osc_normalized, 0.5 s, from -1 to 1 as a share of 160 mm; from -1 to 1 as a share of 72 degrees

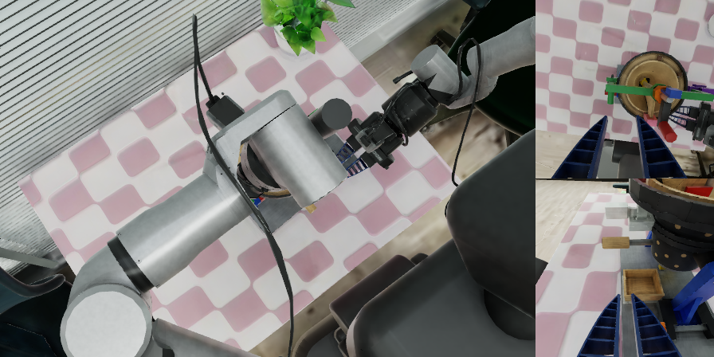R 294 -79 67, -2 87 -49, 100 4 3, 14. L 344 90 316, 25 2 -97, 18 -98 2, 36. Camera 153 208 1120, 20 -15 -97, -59 -81 0

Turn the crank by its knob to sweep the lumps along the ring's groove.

[0.006, -0.262, 0.295, 0.000, 0.000, 0.000, 0.72, -0.121, -0.392, 0.071, -0.029, 0.173, 0.119, 0.29]
